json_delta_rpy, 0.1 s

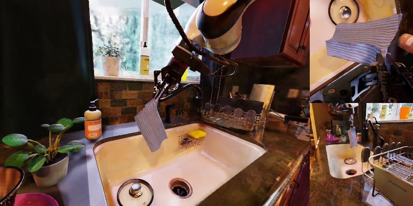R 510 336 210, 27 35 -90, 37 82 43, 9. Camera 119 609 281, 82 -54 -20, -54 -84 7

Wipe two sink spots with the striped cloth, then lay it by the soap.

{"arm": {"position": {"x": -0.2, "y": -0.6, "z": 0.0}, "grip": 0.01}}
